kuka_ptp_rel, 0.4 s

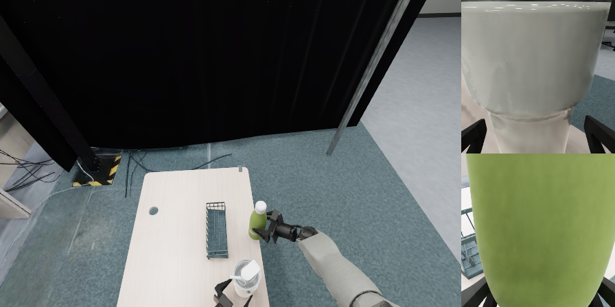R joints -16 -11 25 39 -5 26 45, 575 -62 149, 44 84 -32, 88 -47 -1, 71. L joints -12 12 -30 -54 5 -46 15, 339 20 104, 72 -68 -10, -69 -73 0, 88. Torso joints -92. Base. Camera 158 59 1069, 66 0 -75, 0 -100 0

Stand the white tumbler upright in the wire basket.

R: GRIP(29.4)
L: PTP_REL {A1 2.03, A2 -1.56, A3 -0.30, A4 2.46, A5 -0.54, A6 0.36, A7 -0.28}
L: GRIP(86.4)
